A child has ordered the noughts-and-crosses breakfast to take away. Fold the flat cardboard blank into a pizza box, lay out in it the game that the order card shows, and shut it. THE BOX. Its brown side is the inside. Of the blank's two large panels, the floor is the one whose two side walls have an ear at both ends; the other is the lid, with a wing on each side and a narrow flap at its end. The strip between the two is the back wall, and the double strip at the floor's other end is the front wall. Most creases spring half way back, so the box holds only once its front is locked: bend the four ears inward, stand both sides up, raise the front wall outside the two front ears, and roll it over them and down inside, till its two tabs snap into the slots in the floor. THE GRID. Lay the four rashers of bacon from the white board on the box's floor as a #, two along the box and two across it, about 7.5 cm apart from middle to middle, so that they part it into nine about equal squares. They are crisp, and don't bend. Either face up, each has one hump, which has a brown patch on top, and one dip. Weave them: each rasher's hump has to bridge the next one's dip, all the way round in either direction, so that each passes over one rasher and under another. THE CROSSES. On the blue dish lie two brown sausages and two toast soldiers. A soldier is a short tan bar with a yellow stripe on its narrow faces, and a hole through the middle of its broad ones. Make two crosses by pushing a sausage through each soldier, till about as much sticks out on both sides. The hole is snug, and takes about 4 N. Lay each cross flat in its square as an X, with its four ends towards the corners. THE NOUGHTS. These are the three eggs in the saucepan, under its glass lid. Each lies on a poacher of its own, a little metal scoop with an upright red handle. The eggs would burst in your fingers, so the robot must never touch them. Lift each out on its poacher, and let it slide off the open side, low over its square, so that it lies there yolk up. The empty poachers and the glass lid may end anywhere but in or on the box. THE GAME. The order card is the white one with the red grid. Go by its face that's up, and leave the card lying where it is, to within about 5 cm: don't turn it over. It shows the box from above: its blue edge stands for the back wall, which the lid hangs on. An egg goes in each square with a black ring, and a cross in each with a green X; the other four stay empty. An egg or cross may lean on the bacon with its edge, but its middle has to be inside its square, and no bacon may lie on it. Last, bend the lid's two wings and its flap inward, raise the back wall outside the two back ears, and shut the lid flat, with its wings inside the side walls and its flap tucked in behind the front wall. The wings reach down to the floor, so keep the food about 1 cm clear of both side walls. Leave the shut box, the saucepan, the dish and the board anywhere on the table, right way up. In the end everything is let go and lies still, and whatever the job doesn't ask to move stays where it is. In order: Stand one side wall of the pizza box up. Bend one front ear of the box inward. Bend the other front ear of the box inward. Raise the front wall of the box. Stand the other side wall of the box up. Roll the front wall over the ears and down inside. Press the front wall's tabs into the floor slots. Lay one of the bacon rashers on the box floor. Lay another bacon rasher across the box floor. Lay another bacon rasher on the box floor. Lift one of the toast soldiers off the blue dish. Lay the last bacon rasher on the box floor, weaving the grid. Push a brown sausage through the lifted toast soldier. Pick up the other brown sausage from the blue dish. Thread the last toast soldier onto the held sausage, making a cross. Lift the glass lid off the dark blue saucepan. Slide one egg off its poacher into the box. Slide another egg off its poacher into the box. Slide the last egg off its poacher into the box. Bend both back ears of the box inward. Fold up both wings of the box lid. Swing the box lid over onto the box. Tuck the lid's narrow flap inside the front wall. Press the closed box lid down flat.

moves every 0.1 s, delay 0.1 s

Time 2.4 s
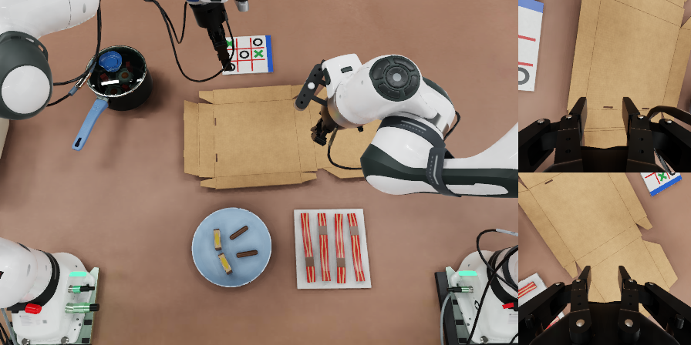C568 R525709361483593532544478587040e619591280 L475724413521591464519460410041e394627343

R457533474505486499500 L536547515500514489500
R453533478505486499500 L527548514501513490500
R445537483507484498500 L517540514502509493500
R435547479509482498500 L511537512502506496500
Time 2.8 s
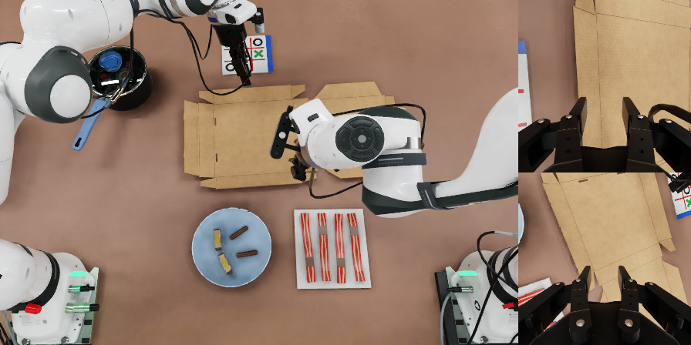C568 R513721350480591537526469591040e612593291 L486742414525587458500457410041e400645350

R438563478507483497500 L508524510502504498500
R444573482506484496500 L507511509502502499500
R461569492504490497500 L506501508503502499500
R475561500503495499500 L505496507503502499500
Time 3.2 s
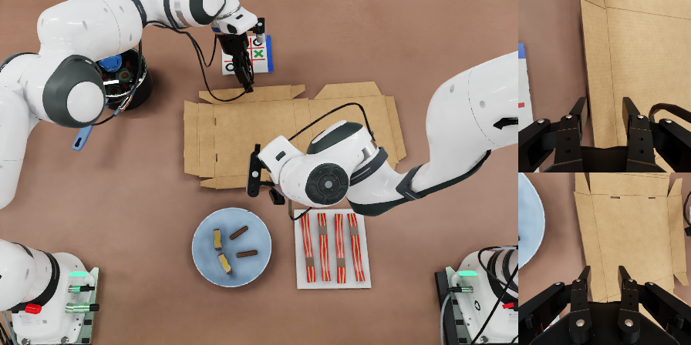C568 R499737342476588540508460592040e600602308 L487751415526586457497456410041e402653352

R484537505502498500500 L504495506503502500500
R489516507 L503496506503502500500
R491500507503500502500 L502497504
R492493506504500502500 L502499502
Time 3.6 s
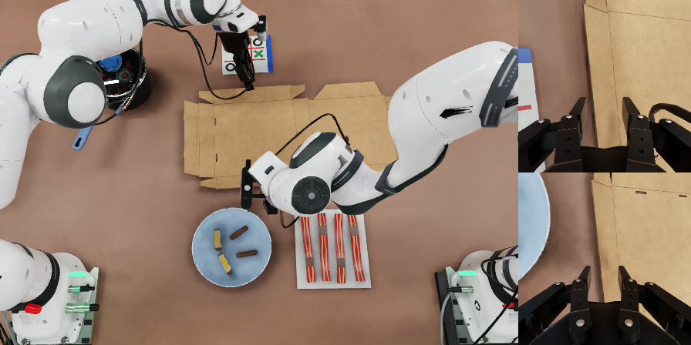C568 R495751342477589538504461592040e591611316 L488750417526587459495459409041e402653351

R494492504504500502500
R496494503503500501500
R499496502
R501497502
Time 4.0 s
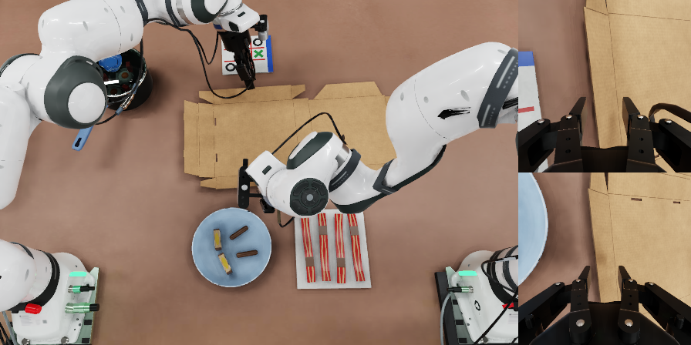C568 R493750342475588540504459591040e591611316 L488750417526588459495459409041e402653351

R502497502
R502497501
R502498500
R502499499
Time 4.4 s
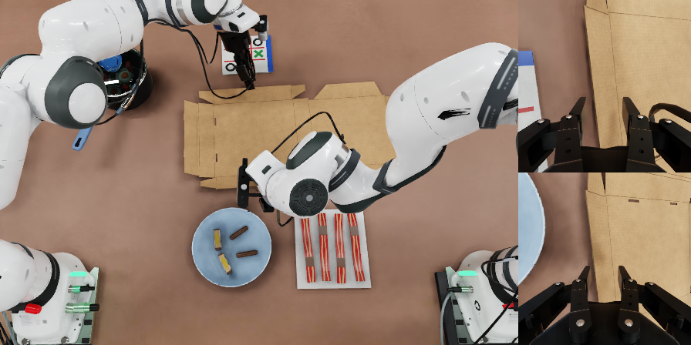C568 R493749343475588541505458591040e591611316 L488750417526588459495459409041e403653351

R503500498
R503501498
R503501498
R503501499
R502500499
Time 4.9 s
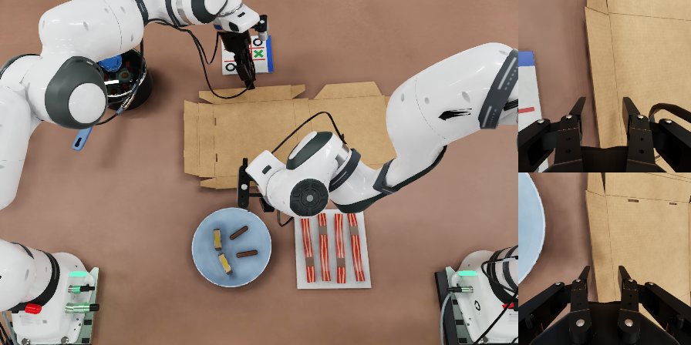C568 R493749343475588541505458591040e591611316 L488750417526588459495459409041e403653351

hold
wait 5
R500506500 L500505499
R500511500 L501510498
R499514502 L501513497
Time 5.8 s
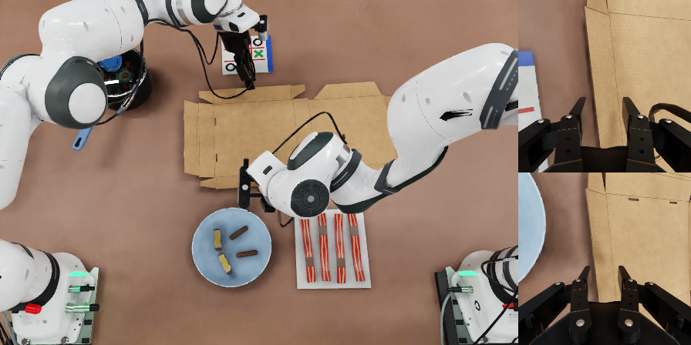C568 R494749343475588542505458591040e591610315 L488750417526587459495459409041e403654351

R498516503 L502513496
R496517503 L502512496
R495518504 L502509494
R494517503 L501507494
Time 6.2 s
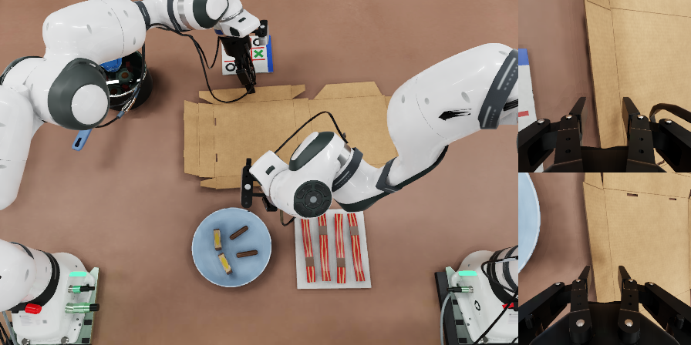C568 R495751344476587543505457590040e591611316 L488754416526587459495458409041e403655352

R492516503 L500505494
R490514502 L498503494
R489512501 L498502495
R489511501 L497501496
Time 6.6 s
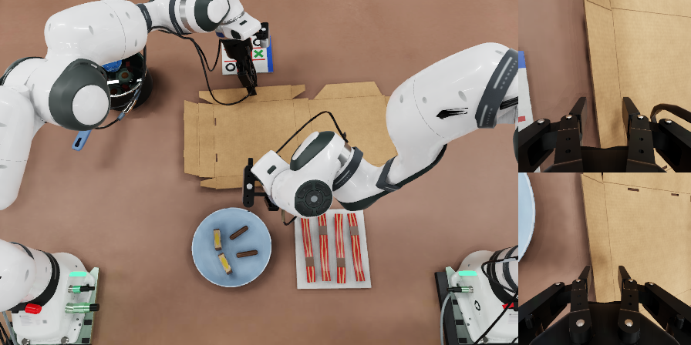C568 R496752345476587543505457590040e591611316 L489755415526587459495459409041e403656352

R489511500 L497500496
R489511500 L497500496
R489511500 L497500496
R490511500 L497498496
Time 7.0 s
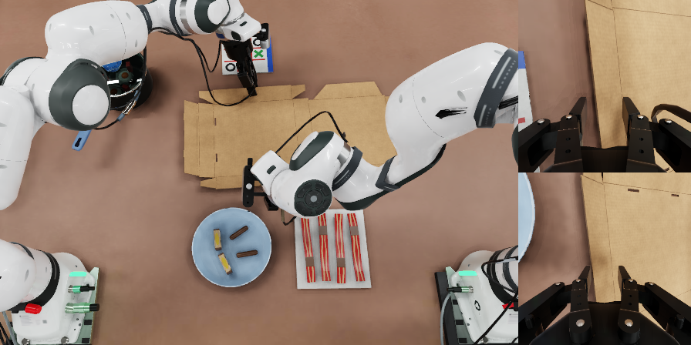C568 R496753345476587543505457590040e590612317 L489756415527587459495459409041e403655352

R492509500 L496497496
R495505500 L496497497
R498501503 L496497496
R500497506 L497497495
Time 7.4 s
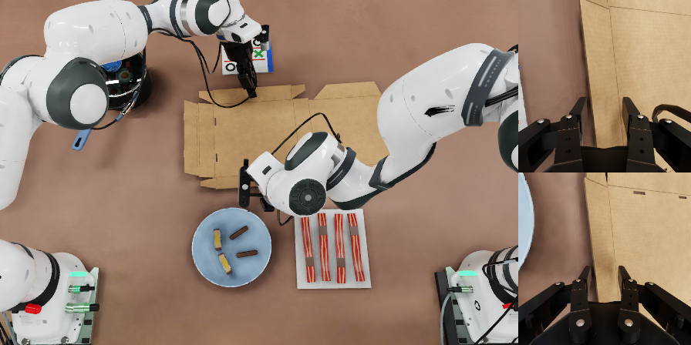C568 R493756345476588541505459591040e588615319 L489756414526588459495459409041e403654351

R501495508 L498498493
R501495509 L500498491
R501493508 L501496491
R502491508 L501494491
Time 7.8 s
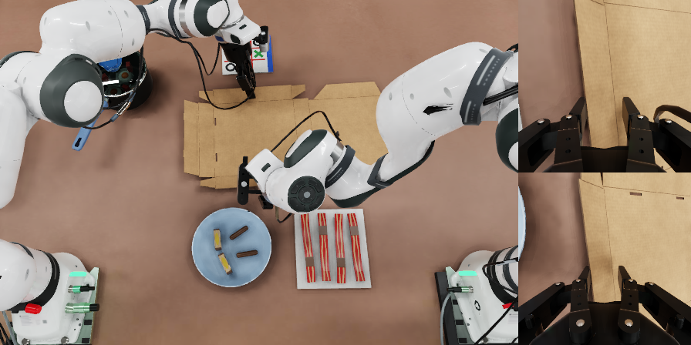C568 R493756347475588541506459591040e588615319 L488755412526588460495460408041e402650351

R503488511 L502490490
R504485513 L502488488
R505483515498499498500 L503487487500499499500
R506482516495498498500 L504488485503498499500
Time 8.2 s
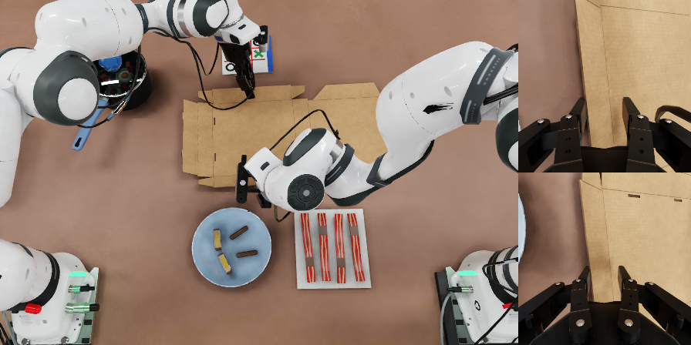C568 R491755347474587541506459591040e589615320 L488753412525589461495461408041e401646350

R507483517488497497494 L504490483508496500494
R507484518484496497494 L503492480513495501494
R506490516479494497489 L501497479518493502488
R505497514475493498494 L499502479521492503493
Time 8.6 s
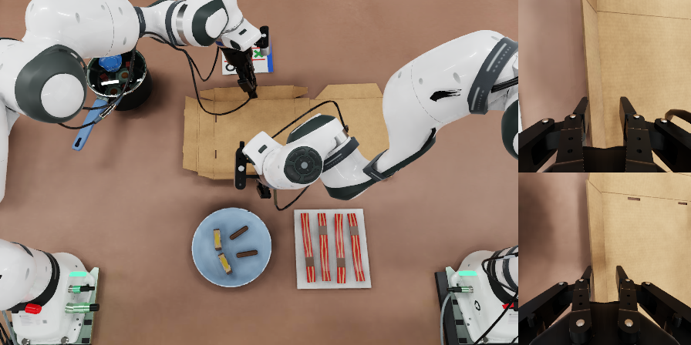C568 R491752351475592530502470595034e592616324 L490752411528592473497473404035e400637347

R504504508476493499490 L497506481520492504490
R501508504478494500495 L495508484517493505500
R500508499484496499486 L495506489511495504500
R499505493490497499490 L497503494505496503500
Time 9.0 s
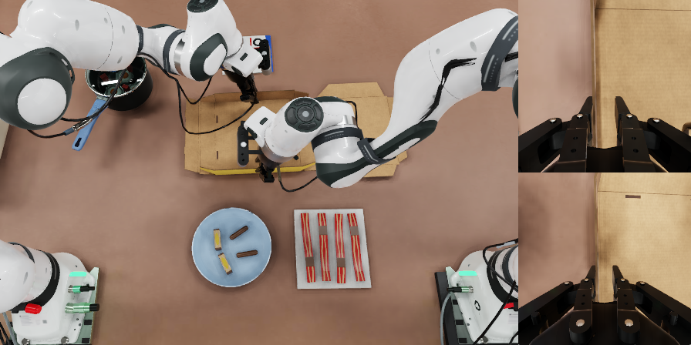C568 R492753354475596509497490599023e600620334 L490753406528596495502494400024e400626340

R498501490494498499481 L498501497501497502500
R500497491497498499489 L500501498499497502500
R501494494498498499486 L503501500499497502500
R503494497499499499495 L504501499499497502500
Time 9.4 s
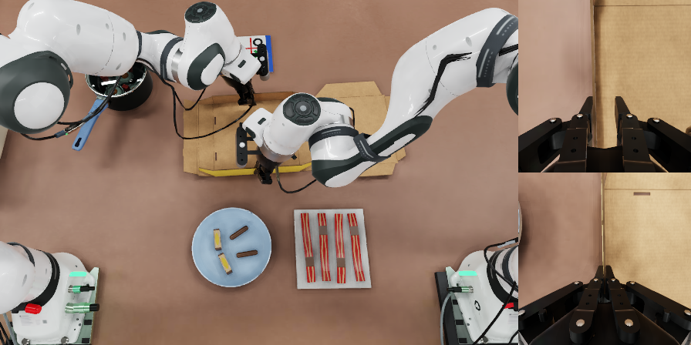C568 R491755352474597503496495600004e601624338 L488753406527596498503497400024e401624338

R503494498 L505500499
R503493498 L505500499
R503493499 L504500500
R504493499 L504500500
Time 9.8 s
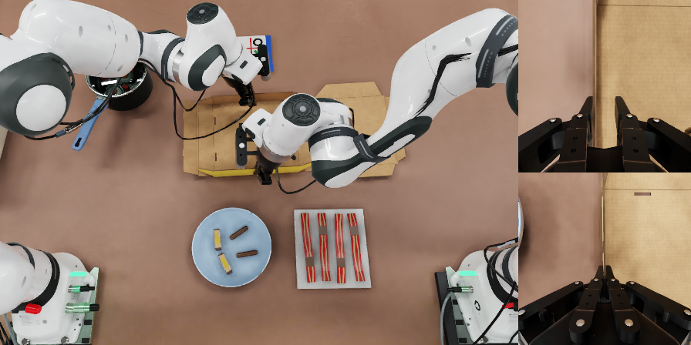C568 R491755351474597503496496600004e601624338 L488754405526597499506497400024e402624337

R504494500 L504500500
R504494501 L504500501
R504494502 L503500502
R504494502 L502494509
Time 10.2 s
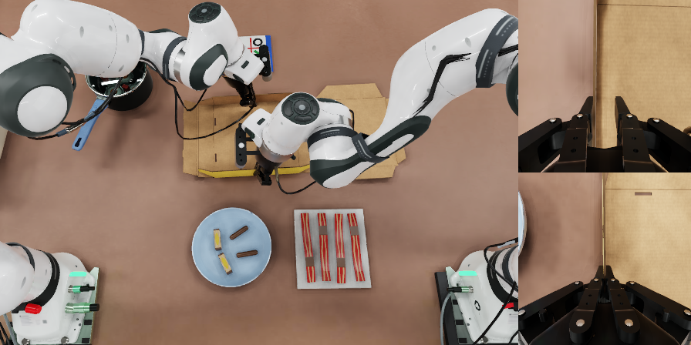C568 R491755351475597501496497600004e601623337 L489753405525597498506497400024e402624337

R504494502 L501487515
R504496501 L500478521
R504498499 L499470525
R503502496 L480475524498501498500
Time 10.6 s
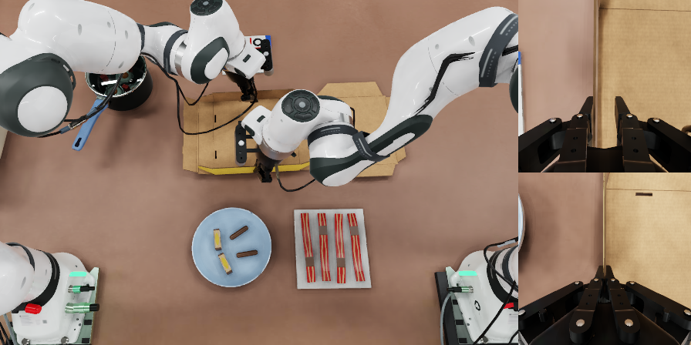C568 R491753352475597503495496600004e601623337 L490750407525597498506496400024e402623337

R503504495 L460482522495502497500
R501504495 L435490521491503495476
R501504496 L420494520488504493476
R500504497 L416496518487504492477
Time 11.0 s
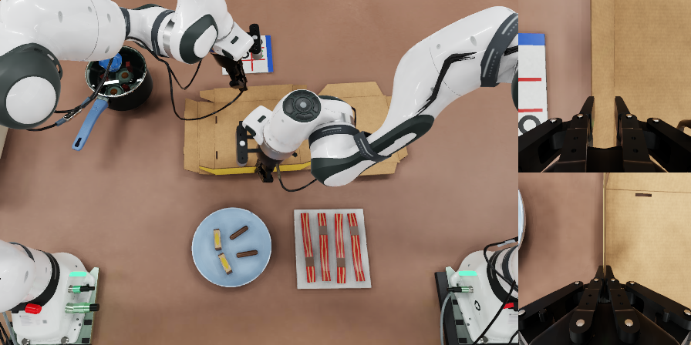C568 R492753352475597503495496600004e601622337 L476745415524596490504489401008e394622340

R500504497 L419496515487504492492
R500504497 L439500509490504492500
R500503497 L460503506492503492500
R500503497 L484502503496502492500
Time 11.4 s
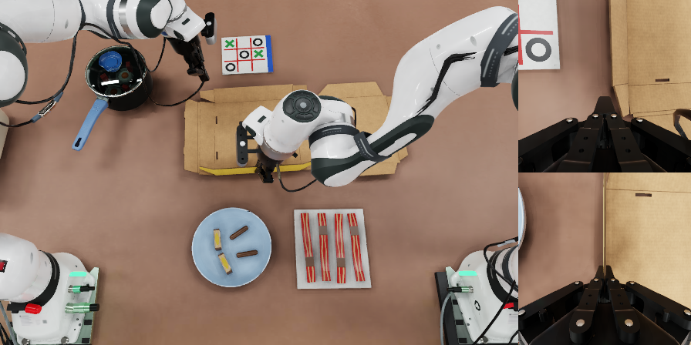C568 R492754352475597503494496600004e601622337 L451746419526594478501477403000e383622344

R499503498 L500502502498501493500
R499502499 L508501502499501493500
R498502499 L509501502500501494500
R498501500 L507501504500501494500
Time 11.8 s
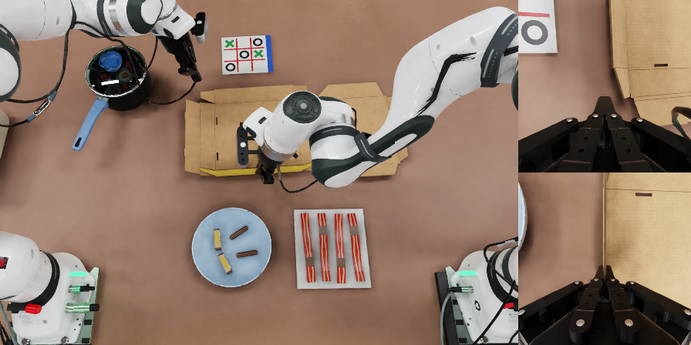C568 R492754351476597503494496600004e601622337 L450746419527593476500475403000e381622344

R498501500 L505502505500500494500
R498501500 L503502505500500495500
R498501500 L501502506500500496500
R498501500 L501501505
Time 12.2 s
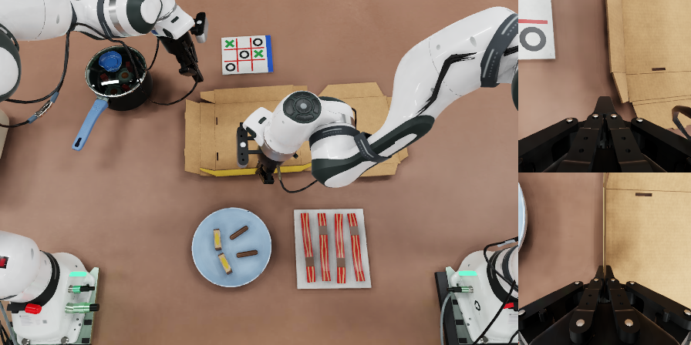C568 R492754351476597503494496600004e601622337 L451746419530592475498474403000e381623345

R498501500 L502500504
R498501500 L502500502
R498501500 L502499500
R498501499
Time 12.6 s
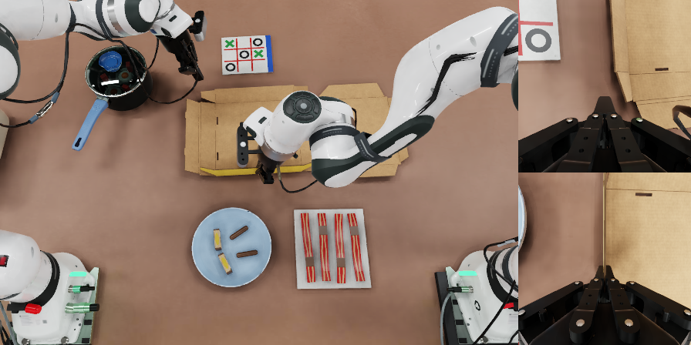C568 R492754351476597503495496600004e601622337 L451747420532591475498474403000e380624346

R498501499
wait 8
L502499501500501501500
L506499502500502501500
L506499502
L504500502
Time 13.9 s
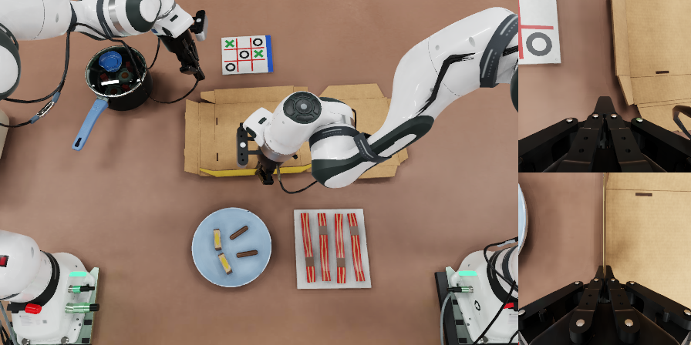C568 R492754351475597502495497600004e601622337 L452746420532591475497475403000e380624346

L503511500
L501522498
L501524493
L501523489
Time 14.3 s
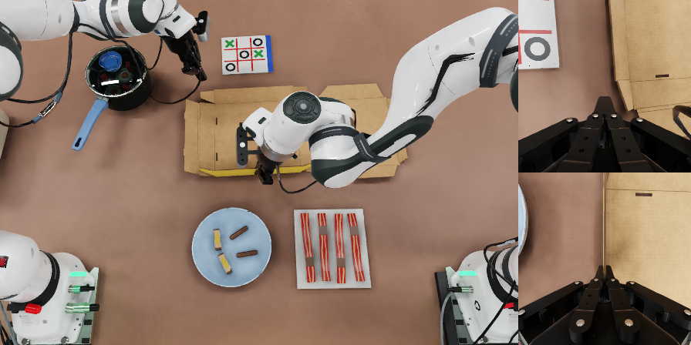C568 R492754351475597502495497600004e601622337 L453747419532591475497474403000e381625346

L502516485
L501509480
L501503477
L502499475
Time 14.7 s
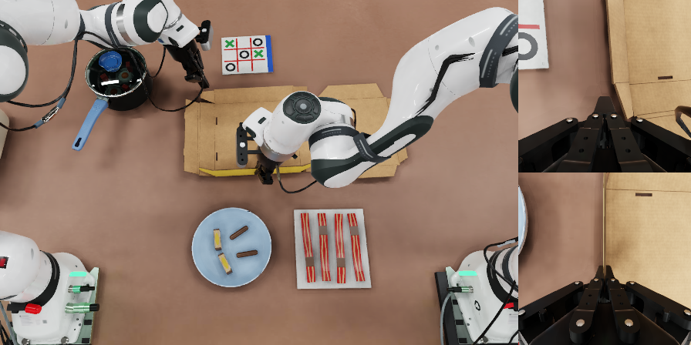C568 R492754351475597502495496600004e601622337 L454753416532591474497474404000e381626347

L502495474
L502492472
R501500502 L501493474
R501499503 L500495476
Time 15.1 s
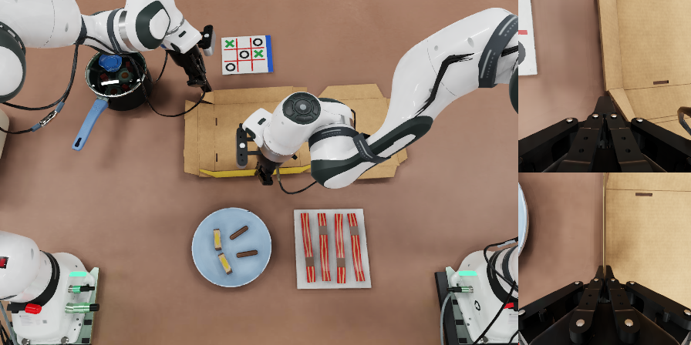C568 R492755350475597502495497600004e601623337 L456752413532591475496475403000e381624346

R501498503 L498484478
R501498503 L498472480
L498465462
L496462442
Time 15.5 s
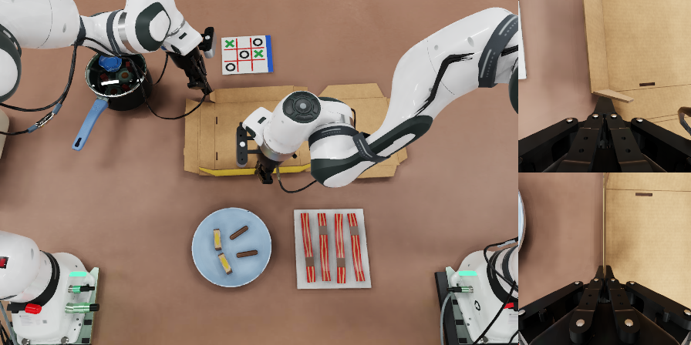C568 R492755351475597502496497600004e601623337 L457750410532591475495475403000e381621343

R501499498 L493471419
R501499498 L489481406
R501499498 L485490401501499503500
R501499498 L483496400502499503500
